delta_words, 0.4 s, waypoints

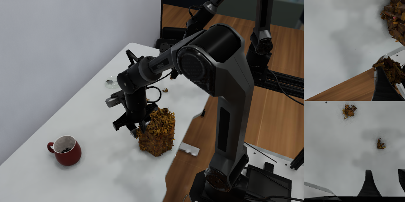R 100 644 829, -22 98 -2, 15 5 99, 45. L -44 584 451, 4 100 -4, 83 -1 55, 26. Camera 780, 0 71 71, 100 0 0

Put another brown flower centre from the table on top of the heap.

R right 9 down 35 away 90 tipaway 3 cw 3 open 8 L right 16 up 22 away 83 tipaway 1 cw 8 tipleft 1 close 22
